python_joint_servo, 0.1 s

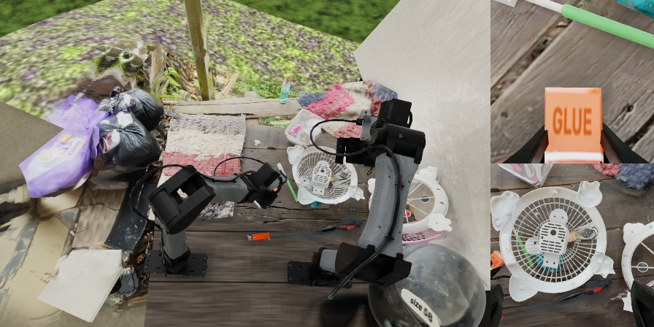R joints -13 77 97 -84 -5 -9, 273 -277 307, 44 -1 -90, -4 -100 -1, 97. L joints -48 101 50 -8 -1 -2, 266 -58 23, 35 -36 -86, -72 -70 0, 37. Camera -161 16 957, 51 2 -86, 7 -100 2
right.servo_j([-0.220, 1.352, 1.700, -1.473, -0.083, -0.162])
right.gripper.move(0.097)
left.servo_j([-0.830, 1.762, 0.865, -0.146, -0.015, -0.030])
left.gripper.move(0.037)

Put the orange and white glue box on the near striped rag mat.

right.servo_j([-0.222, 1.347, 1.706, -1.471, -0.086, -0.165])
right.gripper.move(0.098)
left.servo_j([-0.830, 1.597, 0.965, -0.401, -0.015, -0.030])
left.gripper.move(0.035)
